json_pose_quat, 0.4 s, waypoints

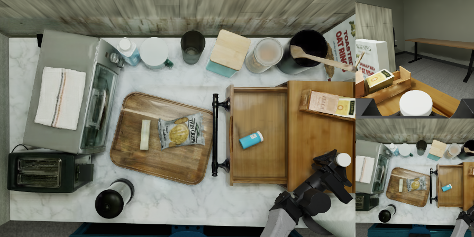R 421 -481 205, 66 -75 1, -75 -66 0, 39. Camera 510 38 1059, 4 1 -100, 1 -100 -1
{"arm": {"position": [0.421, -0.481, 0.205], "rotation": [0.294, 0.642, -0.288, 0.647], "gripper": 0.039}}

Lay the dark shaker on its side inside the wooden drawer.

{"arm": {"position": [0.423, -0.482, 0.209], "rotation": [0.296, 0.637, -0.287, 0.652], "gripper": 0.029}}
